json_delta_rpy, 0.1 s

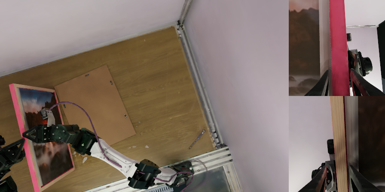R 391 200 331, 25 96 -10, -8 -9 -99, 23. L 370 230 320, 52 -85 4, -1 3 100, 22. Camera 331 -248 1233, 8 -2 -100, -29 -96 0

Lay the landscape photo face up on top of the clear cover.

{"right": {"position": {"x": -1.7, "y": -9.5, "z": 4.8}, "rotation": {"roll": 0.4, "pitch": -1.1, "yaw": -2.0}, "grip": 0.31}, "left": {"position": {"x": 0.0, "y": -0.7, "z": -0.7}, "rotation": {"roll": -0.3, "pitch": 0.3, "yaw": -0.2}, "grip": 0.00}}
